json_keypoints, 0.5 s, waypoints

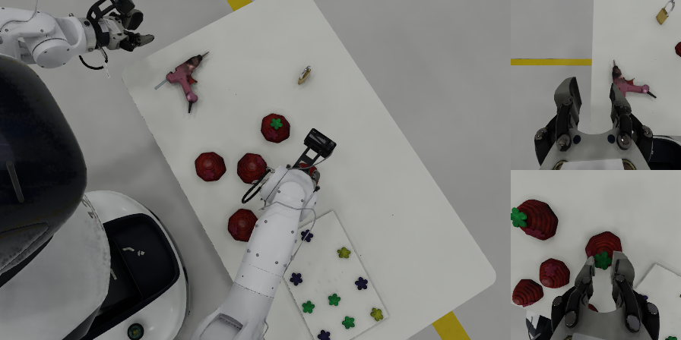R 515 -73 58, 38 17 -91, 39 -92 -1, 27. L 356 434 152, 82 2 -58, 2 -100 0, 55. Camera 306 -177 1107, 10 17 -98, 86 -52 0
{"right": {"points": [469.7, -93.5, 167.4, 506.3, -51.5, 58.5, 524.5, -94.9, 58.1]}, "left": {"points": [258.0, 432.6, 221.4, 356.8, 397.1, 152.2, 355.4, 471.8, 152.2]}}

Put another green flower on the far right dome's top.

{"right": {"points": [472.8, -92.8, 167.5, 512.1, -55.8, 58.8, 526.2, -89.7, 58.5]}, "left": {"points": [257.9, 432.3, 221.4, 356.7, 396.5, 152.3, 355.2, 472.1, 152.3]}}
